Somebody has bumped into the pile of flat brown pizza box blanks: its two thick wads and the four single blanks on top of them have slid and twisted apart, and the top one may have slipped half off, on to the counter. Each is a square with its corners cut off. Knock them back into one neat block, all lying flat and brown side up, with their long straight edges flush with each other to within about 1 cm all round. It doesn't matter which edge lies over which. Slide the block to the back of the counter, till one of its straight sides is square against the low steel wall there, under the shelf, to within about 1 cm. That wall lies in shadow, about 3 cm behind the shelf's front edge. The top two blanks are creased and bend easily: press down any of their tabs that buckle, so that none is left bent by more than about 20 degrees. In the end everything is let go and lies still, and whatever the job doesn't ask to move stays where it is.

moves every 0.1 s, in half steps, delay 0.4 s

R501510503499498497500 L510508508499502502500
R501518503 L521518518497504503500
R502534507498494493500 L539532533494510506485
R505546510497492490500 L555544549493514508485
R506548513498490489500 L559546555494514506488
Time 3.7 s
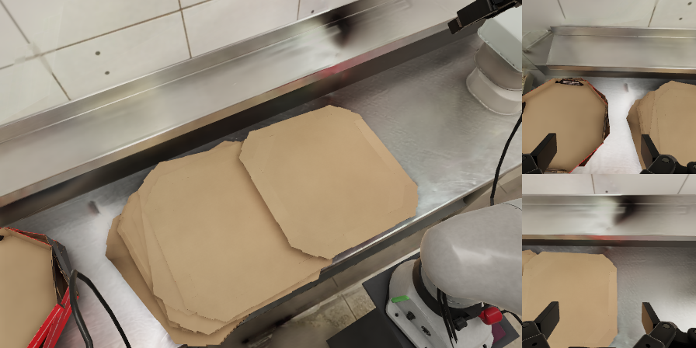C562 R594624391476588541588502547088e609566244 L396621290476588542588501548088e483577166

R507552515498490489500 L564550560495512507486
R509554518498488487500 L565550563495512507487
R509556518498488487500 L569552564495512507490
R505540517500490489500 L553538548497510503500
R505540517499490491500 L555540549497510503488
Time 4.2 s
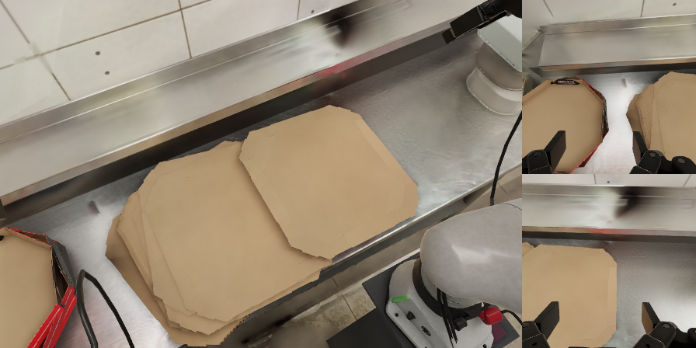C562 R594631391478590537587501550088e609564247 L403629296475589538591508541070e481575167

R505542517500490489500 L558542552497510503488
R507550517500488489500 L568548560495512502491
R506540515501490492500 L555538549497508501500
R506542515499490491500 L556540551496508501487
R507542515500490489500 L558544554495510502487
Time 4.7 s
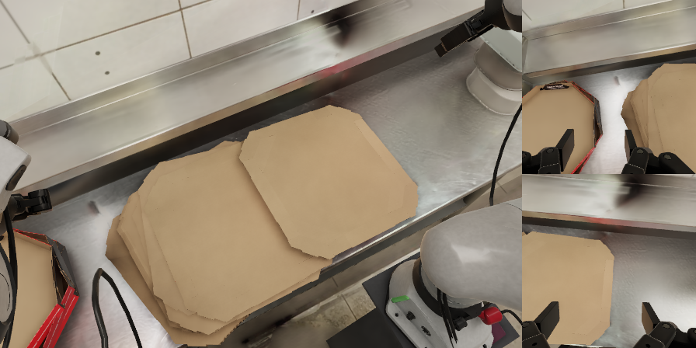C562 R595639393482592534584497554088e608560252 L412637304473589536593515532048e478570170

R507548517500488489500 L568548560494512504491
R506538515501490492500 L557536549497508503500
R506542515499490491500 L558538552495508502488
R506544515500490489500 L559538556495510502487
R505550517500488487500 L567542563494512504491
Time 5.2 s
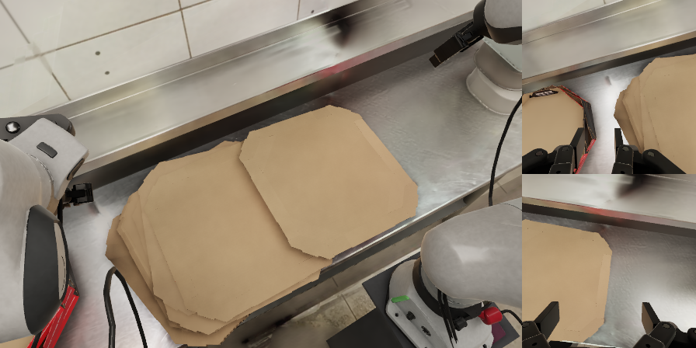C562 R595647394485594532581494558088e607558257 L422645312471590534595521524035e475564177

R506540515500490489500 L553532554495508502500
R506542515499490491500 L554534557494510504488
R507544517499490491500 L554536559494510506488
R507550517500488489500 L560542565493512508490
R506540515499490491500 L545532554494508506500
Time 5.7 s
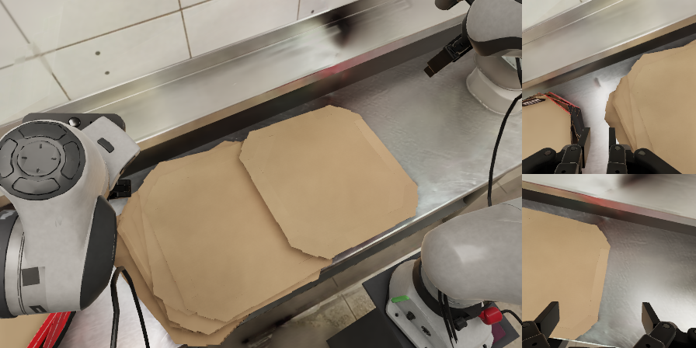C562 R596656395489595529578490561088e606555264 L432653319471590532595525516023e473559187

R506542515499490491500 L548536557494508504491
R505544517500490489500 L550538558494510506492
R507550517498488489500 L559544563494512506494
R506540515499490491500 L547534552494508504500
R506542515499490491500 L554538551495508502500
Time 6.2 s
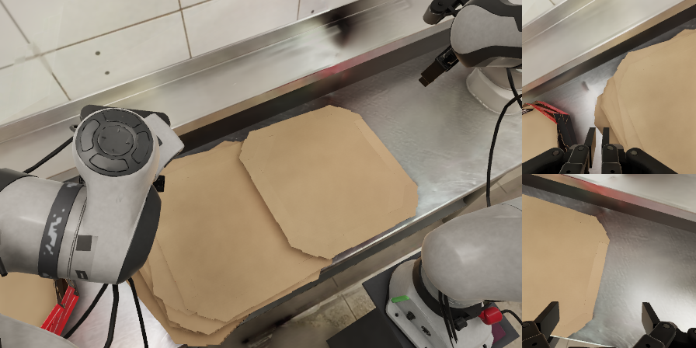C562 R596663397492596526575488565088e604552271 L441661326470590530595529507008e472554199

R507542517500490489500 L557542549494508504500
R509548518500488489500 L569548551494512506490
R507536515499490491500 L557538543495508502498
R507540515499490491500 L561540543494508500498
R507542517500490489500 L561542543493508502500
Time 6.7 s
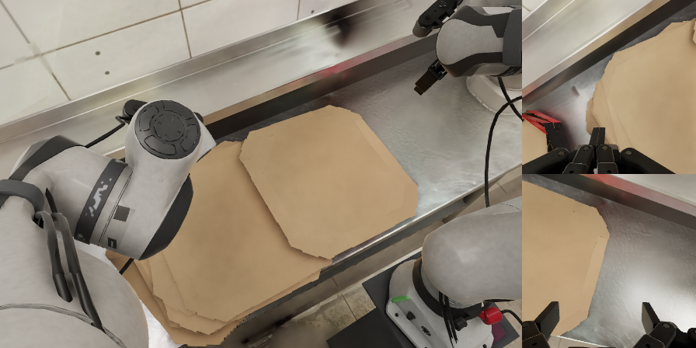C562 R597671398496597524572486568088e602550279 L450669333468590528594534499002e470551212

R508546520498488489500 L569548545492510504500
R506536519499490491500 L555538536493506502500
R506538519500490489500 L561540538491506501500
R509540524500490489500 L562542541491508501500
R510544525498488487500 L572550544490508503500
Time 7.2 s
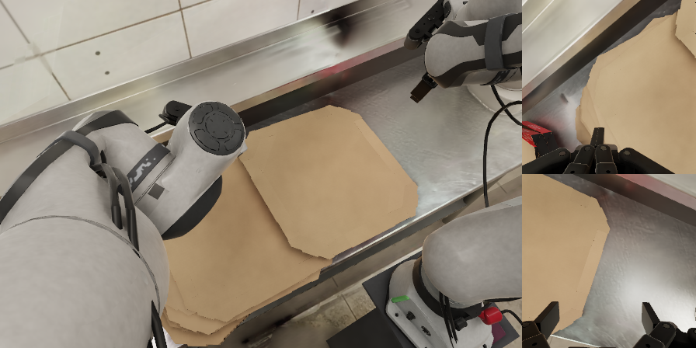C562 R597678399499597523568484571088e600549287 L460676337466590527592537491000e467550224

R509534524500490489500 L560540540492506499500
R508538526498490489500 L565546539490506499500
R508540526498490489500 L568550541490506499500
R507544528498488489500 L576556543490508503500
R506534525499490491500 L563546537493506502500
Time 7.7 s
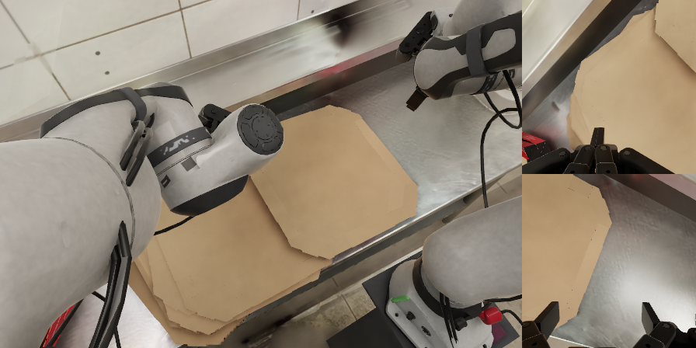C562 R597687399504598520563482575088e596549297 L471685342464590524589541481000e455552242

R506538525500490489500 L563550537492506504500
R506540525500490489500 L564552541492508506500
R504546525498488487500 L568554547491510507500
R502536524499492491500 L556542541494506504500
R500540525500492489500 L560546540494508504500
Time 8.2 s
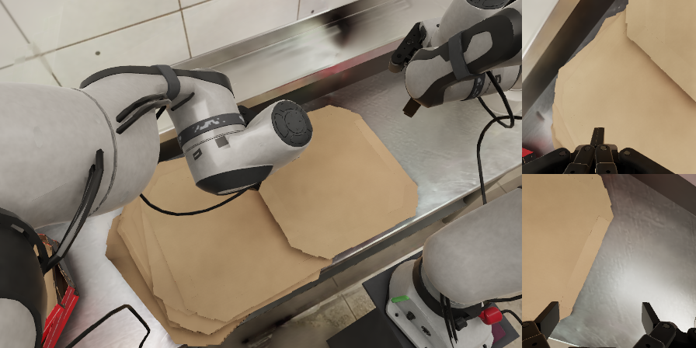C562 R598693401507598519560481578088e593550305 L481693345465591521588540474000e446559259

R501542528500494489500 L559550544494508506500
R501548528498492489500 L566554548493510508500
R500538525499494491500 L554542540495508509500
R500536525499496491500 L554542540495510509500
R500532525501496492500 L546536539495510507500
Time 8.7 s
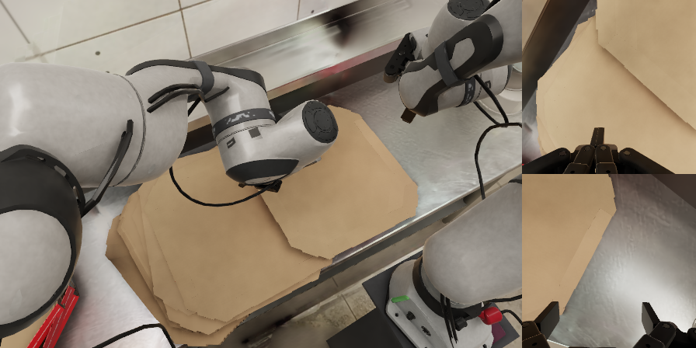C562 R599701402512598517553479582088e589552315 L493702350464592518585540465000e446569274

R498530525501496492500 L541532540495510507500
R500528523502496494500 L537528538495510507500
R501524522502498494500 L532524536495510507500
R504518520 L525518532498508506500
R502512520502498494500 L519512530498508506500
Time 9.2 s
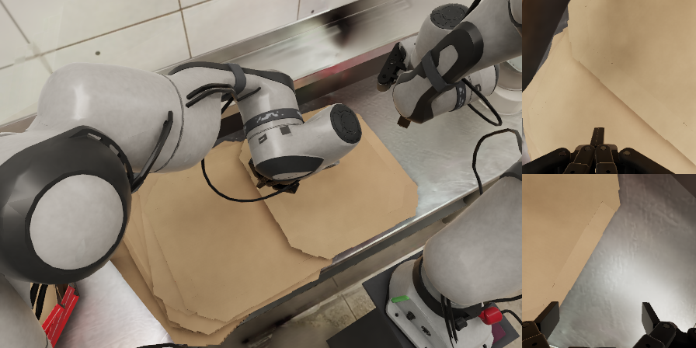C562 R599708403516598515549479585088e585555323 L503710353462591515582541460000e451579283

R502510518 L516510527500506506500
R502508518 L514506526500506506500
R502508518 L514506526500506506500
R504508518503500497500 L515506524500508506500
R505506517 L511504523500506506500
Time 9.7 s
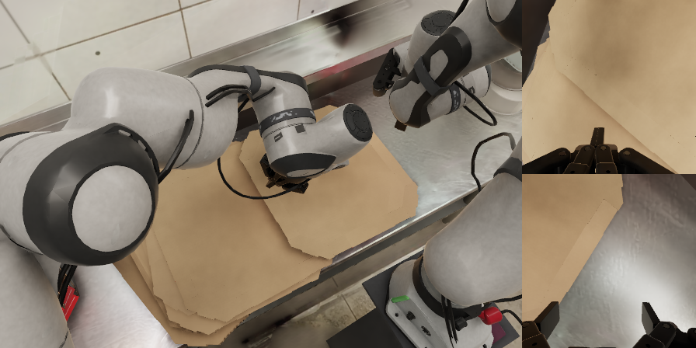C562 R599712404518597515547479586088e583558327 L508714355462591514580540457000e454584287

R503504516 L507502522500506506500
R501500515 L504498520501504504500
R501498515 L502496520502504505500
R501498515 L498494518502504505500
R502498513 L498494518502504505500
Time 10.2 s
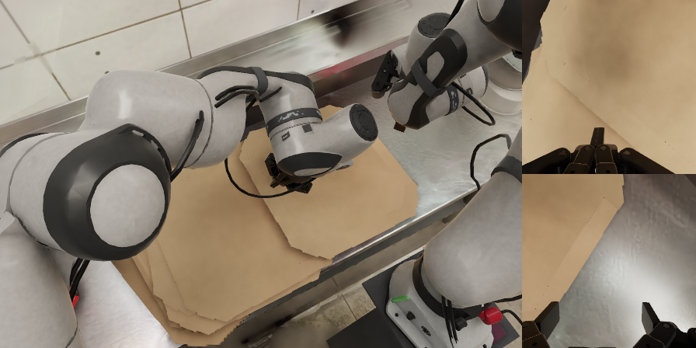C562 R600714405519597514546478586088e582559329 L510716356461591513579541455000e456587289

R502498511 L499496515
R501500509 L501498509
R501500504 L501500504
hold
hold
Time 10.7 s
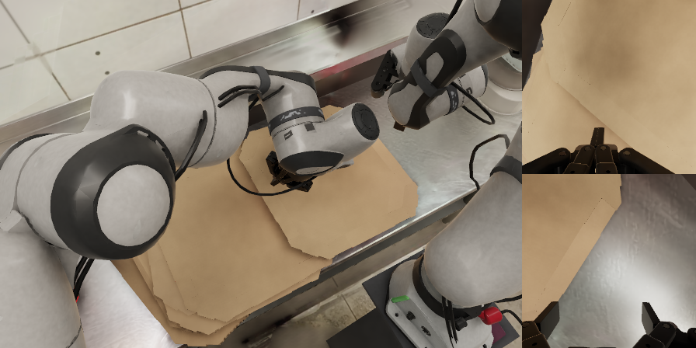C562 R600714406519597515546477586088e582559330 L510716358460591514578542454000e457588289

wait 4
R501504498497494503500 L503502499499502497500
R501508498496490505500 L503504499498504495500
R503520499492478512500 L504512499493508489500
R506530500489470519500 L508518501491512482500
R508538501487462525500 L511526500489514477500
R512542502488456530500 L512530496486514474500
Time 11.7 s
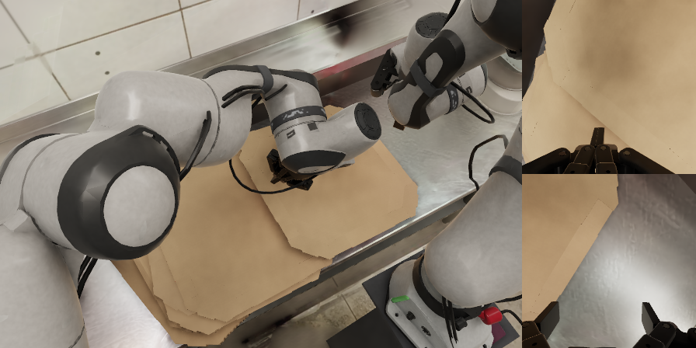C562 R600714406519597516545477587088e583560331 L510716359459590515577543453000e457589289

R509546503488454530500 L513530492485516471500
R507546505487452531500 L517528487485516471500
R503548503485452531500 L519528483485516469500
R499546504483452532500 L519526481483514471500
R496546505482452534500 L522524480483514471500
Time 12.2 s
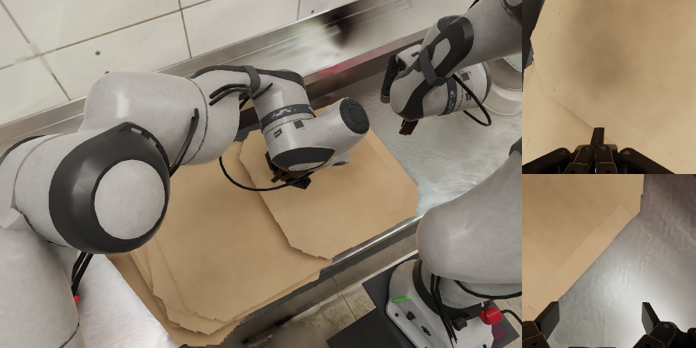C562 R601720406503599511527489596088e595562335 L511720362468594513576534444000e454591291

R494544506484452535500 L522524480483514471500
R491544507483452536500 L524522481483514469500
R491542507483452536500 L526522481481514468500
R489544509487452538500 L523524483483512471500
R485544512491452539500 L524524485486510474500
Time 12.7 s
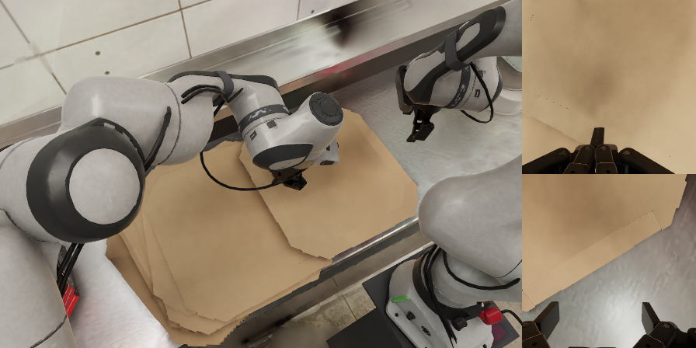C562 R604729404486599499500501600088e613570339 L512725362482598509573519434000e446595293

R483546511496456537500 L524528487490506480500
R483542511499460534500 L525526490493502483500
R483530511499470527500 L523518493494500487500
R484522509500476523500 L518516496495498490500
R486514510502480520500 L515514499497496490500
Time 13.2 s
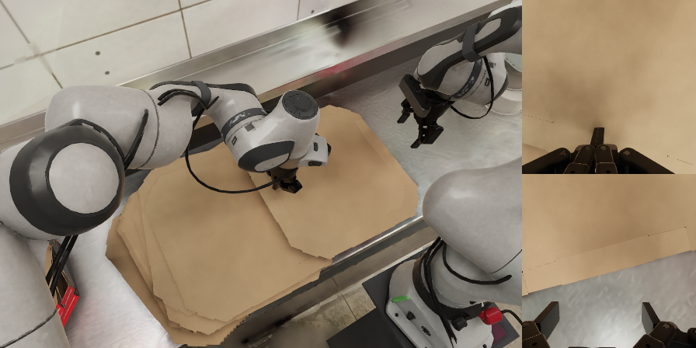C562 R605738404471595485472507596088e625580343 L513731361494600502567506426000e441600294

R487508508501482515500 L513512500498496493500
R487506506502484513500 L513514500498496493500
R488506504502486513500 L513514500498498493500
R489504502502486513500 L513514500500498494500
R489502502500488513500 L513512500500498494500
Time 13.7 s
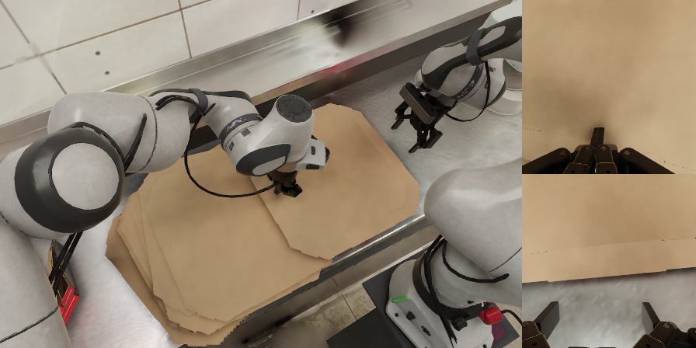C562 R605745405464592481460503592088e632589346 L514735360497600500567502426000e440603295

R491498501500490513500 L513510500
R490494503500490511500 L513508500
R490490503501492509500 L513508500
R490486503501492509500 L513508500
R491484501499494508500 L513508500
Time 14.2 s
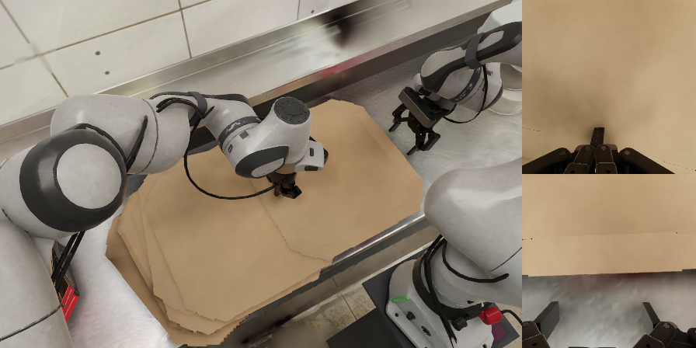C562 R604748405463591480456501590088e633593347 L514737360498600500567501426000e440605296

R491484501499494508500 L511506500
R493486502500496506500 L510506497
R495490502500496506500 L510506497
R496496501 L510506497
R496500499 L510504497
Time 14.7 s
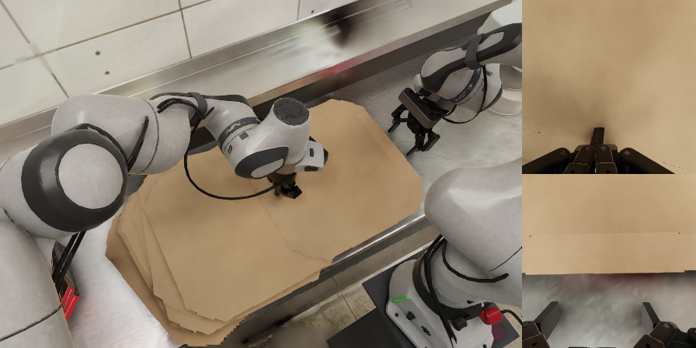C562 R604748405461590479454501589088e634594347 L514737360498600500567501426000e440605296

R496502499 L510504497
R496502499 L510504497
L510504497
L510504497
L510504497
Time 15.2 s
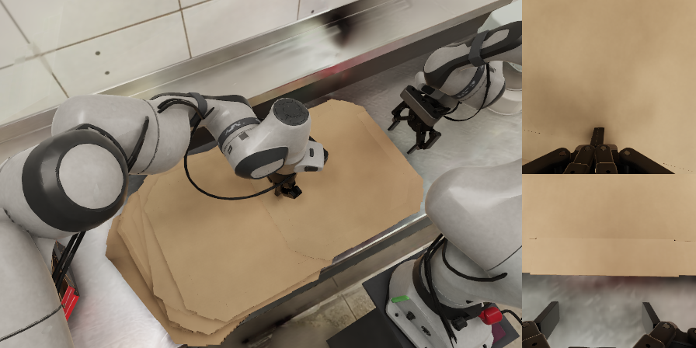C562 R603747405460589479452499588088e635594346 L514737360499600500567501426000e440605296

L510504497
R496498501 L510504497
R491498497 L510504497
R482498492 L510504497
R472500484 L510504497
R464500477 L510504497
R459502473 L508504496
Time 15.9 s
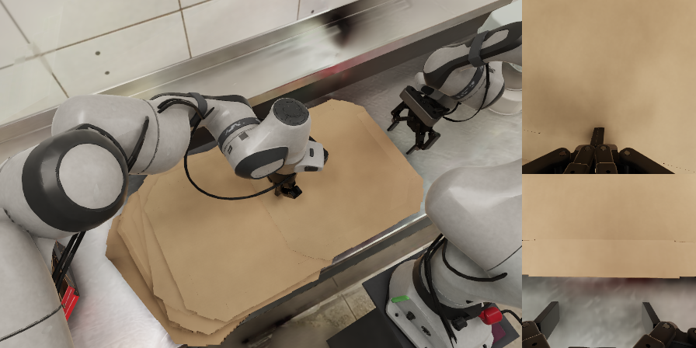C562 R603747405459589479452499588088e635594347 L514737360499600500567501426000e440605296

R459502473 L506500496
R458500475502504494500 L504496495
R457498472503504492500 L493492489
R452494467502504494500 L484488484
R441492456500504494500 L467486474
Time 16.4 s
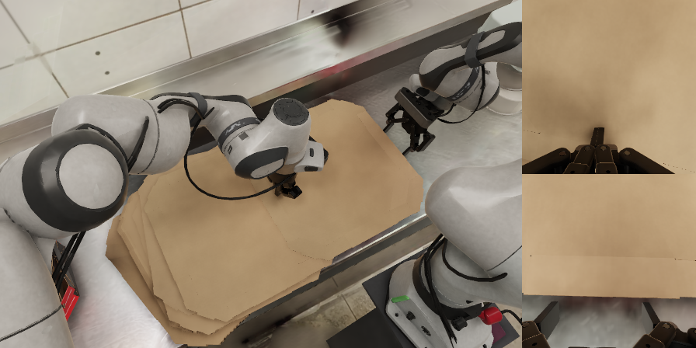C562 R598747403458588477451499587088e635594347 L514737360499600500567501426000e440605296

R436490452500504494500 L447484463
R433488449501504492500 L430484452
R433488449501504492500 L416486443
R434488447501504492500 L408484434
R432488445501504492500 L404480429
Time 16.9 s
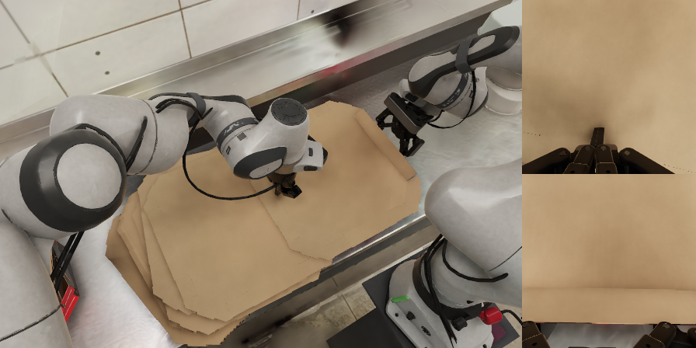C562 R589748399457587478451498587088e633593348 L514737360501600501568501426000e438603295

R440490447502504488500 L400474423499500504514
R447490450505502485500 L399464420499500504514
R463488462506504483500 L409456426501502504511
R472486465507504481500 L409450428502502505516
R481486468507504479500 L412446425502502505514
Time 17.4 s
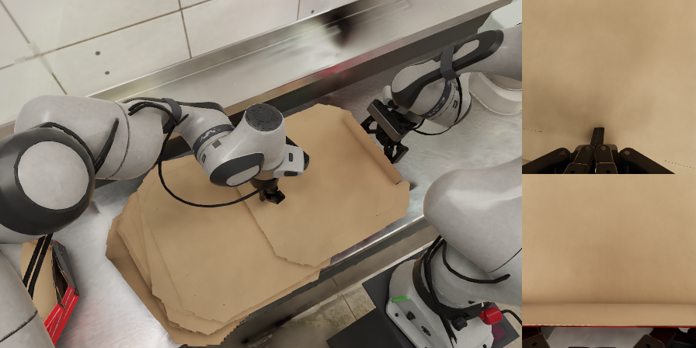C562 R576748392457588478452498587088e629591349 L501736354502600499568499427003e431597291

R484486467508502477500 L411444422502502505511
R495486473507502481500 L430452433
R492486474507502481500 L429456431501500504512
R494486475508504482500 L428460426501500504512
R490488473509504480500 L422460420499500502510
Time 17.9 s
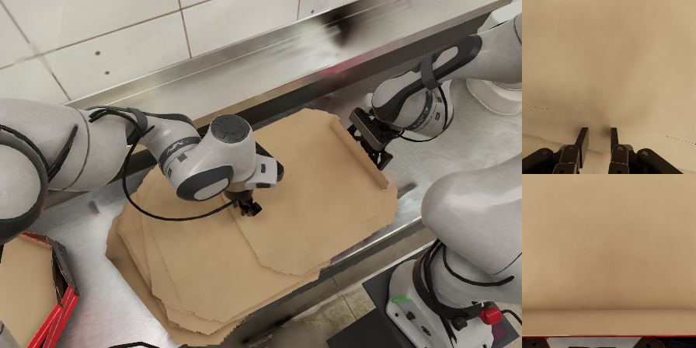C562 R567748387462590481452498588088e622589352 L487732345502600499568499427028e424589284

R486488472509504480500 L414464413499500502509
R485486471509502480500 L408470411499500502509
R484486473511502481500 L409476407499500504509
R494484481510504484500 L435478425
R496484482510504484500 L437482425501502504508
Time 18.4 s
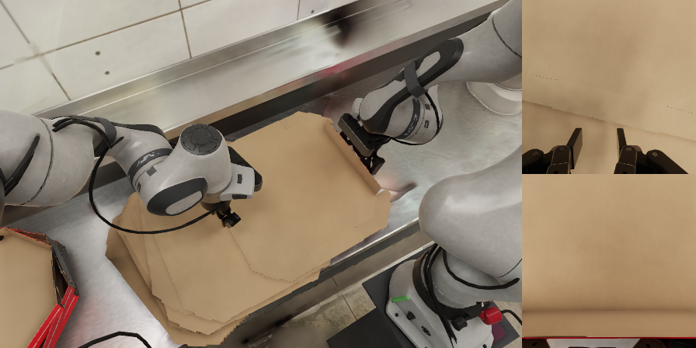C562 R562748384468593483451499587088e614585353 L474729337501600500568499427041e419580275

R496484482510504484500 L433486426501502504508
R494484481510504482500 L423488418502502505506
R495484483509504486500 L435488431
R491482484509504486500 L432488428501500504508
R491482484509504486500 L429488424501500504508
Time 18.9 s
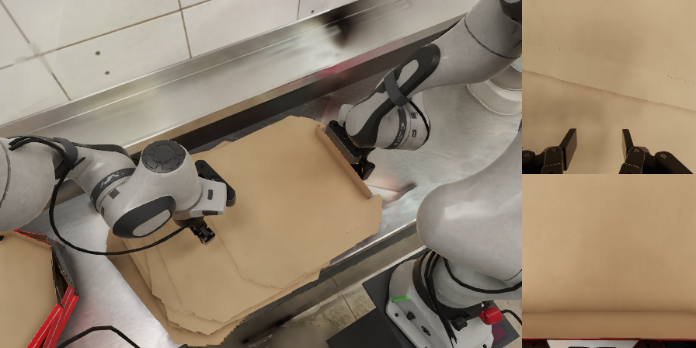C562 R557748381474595485451500587088e604583355 L462728327502600499568498427058e416574267

R489482483512506485500 L422490420501502504506
R493482485511506487500 L437490432
R491480484511504487500 L436490427501502504508
R491480484511504487500 L435490425501502504508
R489480483512504485500 L427490418501500504506
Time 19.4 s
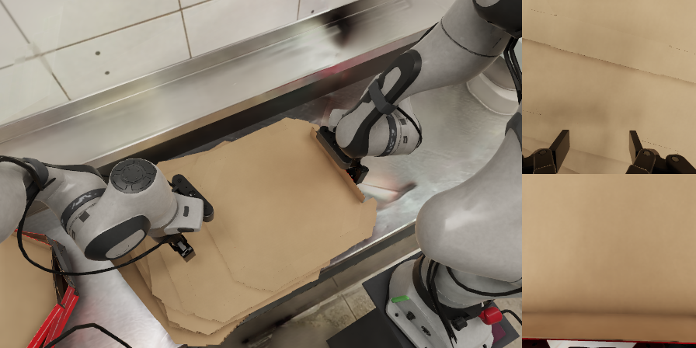C562 R554749378480597487451501587088e594582355 L450728318502600499569498427066e414570261

R492480487510506489500 L444488430
R488478487510506489500 L440488428501500504508
R488478487512506489500 L439490426501502504508
R488478487513506488500 L431492419501502504506
R491478489511504491500 L450490432
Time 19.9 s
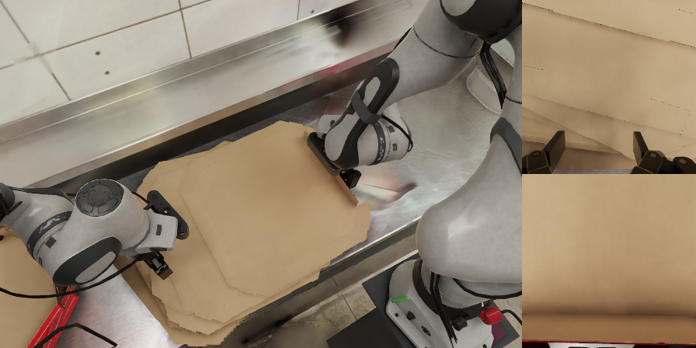C562 R550749375486598490450502587088e583580354 L438729309501600500569499427074e413567255

R486478485512504489500 L450500430499500502505
R482480485513504488500 L452510430499500502505
R488480487512506489500 L464510439
R480482485512504489500 L477532445
R481482487511504491500 L492546457
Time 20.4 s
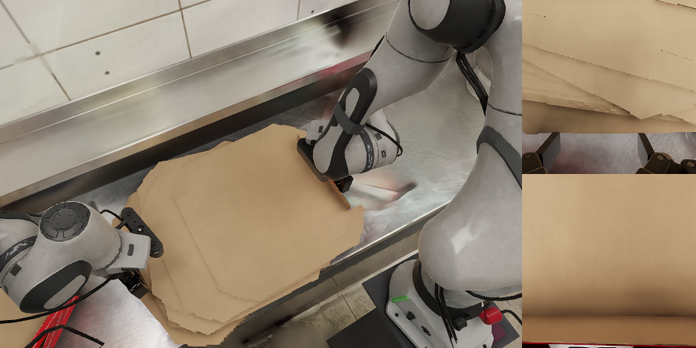C562 R546749373491599492450502587088e572579352 L426730300500600500569500427084e410566250

R488482492511504491500 L502548469
R490482492511506493500 L510552484499496496500
R491482495510506495500 L511550493
R492482497510506497500 L510546495
R496482501509506499500 L508536494
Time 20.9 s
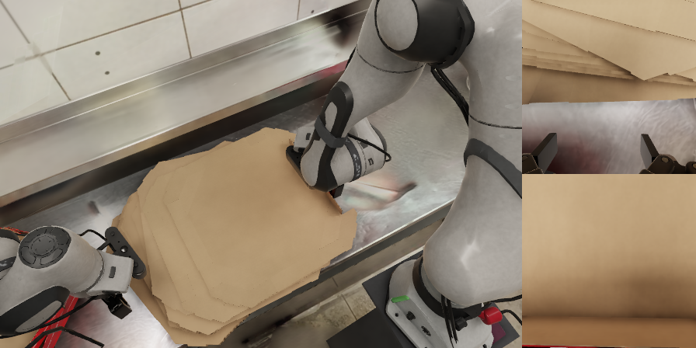C562 R542750370498600495450503587088e561579348 L418735291498600500567501426087e406569249

R497484501509504499500 L508532496
R499484502508504501500 L506526496499494502500
R497486501508504501500 L506524496499494502500
R497486501508506501500 L506522496499494502500
R497486501508506501500 L506516496
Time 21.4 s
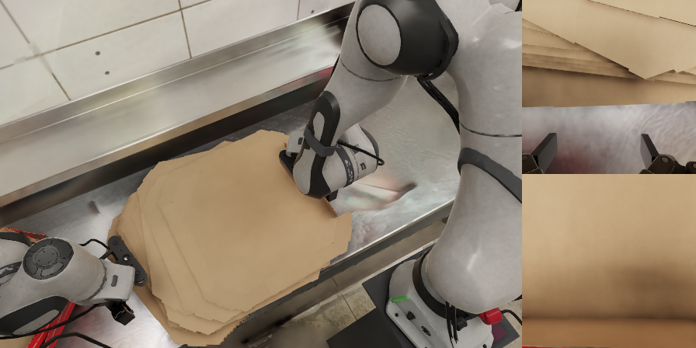C562 R540750368500600496451503587088e556579345 L419743291501600500567499425087e399576252

R496488501508506501500 L504516495
R496488499506504500500 L504516495
R497488501506504500500 L504512495
R499488502506504500500 L506506496
R501488503506506500500 L506502496
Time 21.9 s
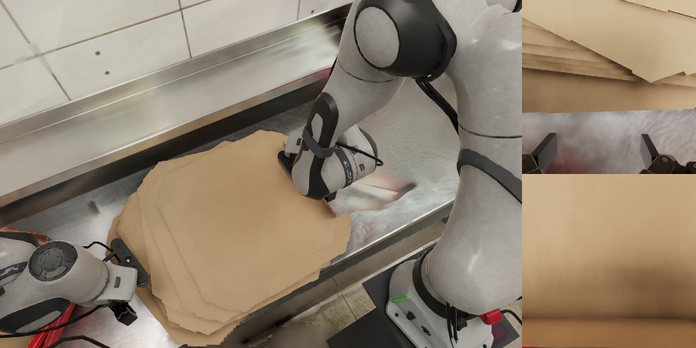C562 R539750368500600497451503587088e555579344 L419747291501600500567499426087e396580254

R501488503506506500500 L504500495
R501488503506506500500 L504498495
R501488503506504500500 L505498493
R502490501 L505496493
R503490499 L506496496
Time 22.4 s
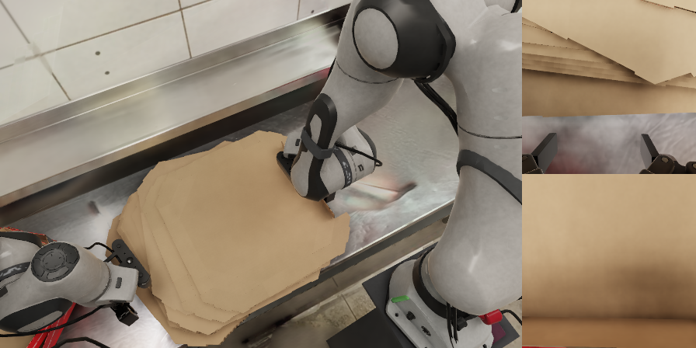C562 R538750367500600497451503587088e554579344 L419748291502600500567499426087e395582254

R503492499 L506496496
R503494499 L506496496
R502496501 L505496498
L503496497
L499496497
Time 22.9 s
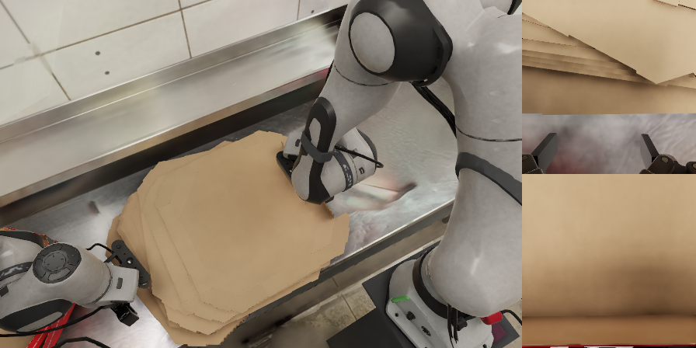C562 R538749368500600499452501588088e553579343 L419749291501600500569499427087e395582254

L498496499
L496496499
L496496501
L496496501
L496496499
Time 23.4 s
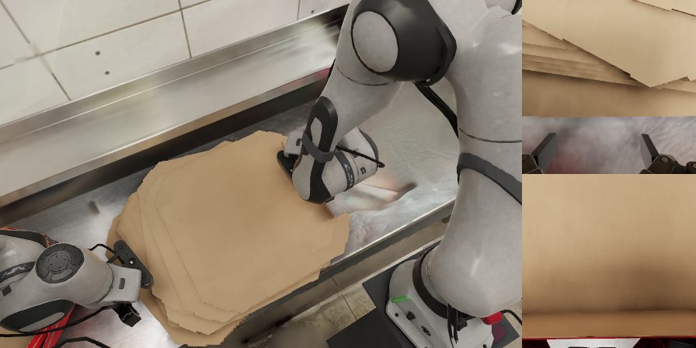C562 R538748368500600500453500588088e554578342 L420749290500600500569499427087e395582254

L496496499
hold
hold
hold
hold
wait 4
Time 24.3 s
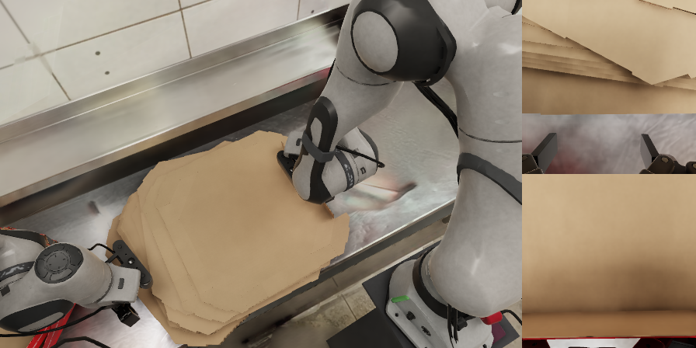C562 R538748368500600500453500588088e554578342 L420748290500600500569500427087e396581254

R503496503 L502492501
R507492505 L502486501
R513472511 L505464504
R516452514 L508444507
R514418515500496500500 L514424513
R512388513500494500500 L517410519
R503374503500492500500 L527410526
R498370495500490500500 L538412532
R488396485500492500500 L555434542
R481426476500494500500 L569454551
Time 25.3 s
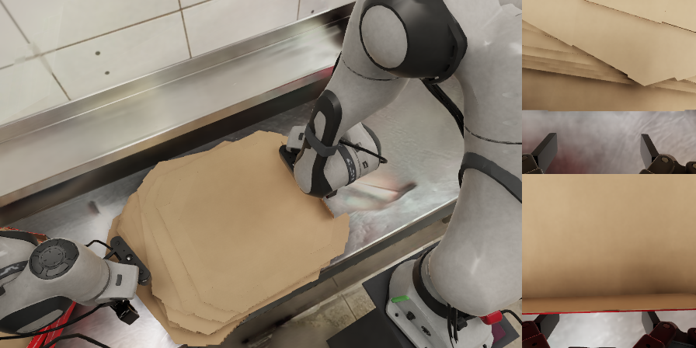C562 R540742371500600500453500588088e557573339 L421741291502600499570498428087e401575252

R478454473 L567474551
R474476472 L570488554
R471488473 L571498557
R469492474 L573502564
R477492479 L552504556
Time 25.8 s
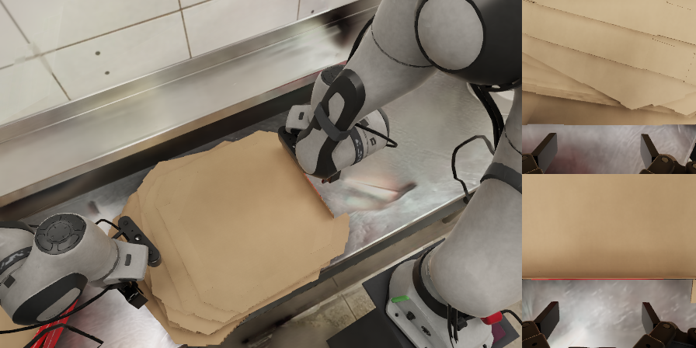C562 R537726371499600500450499587088e564562327 L431729299501600500569500427087e413565251

R475494481 L559508563
R472494482 L564512567
R469496481 L576516575
R474496484 L563516562
R475506487 L567526563
